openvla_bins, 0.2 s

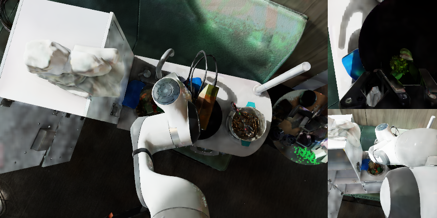R 88 1 966, 24 12 96, -32 95 -4, 55. Camera 1051, 0 -17 -99

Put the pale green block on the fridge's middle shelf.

126 126 118 128 128 128 157
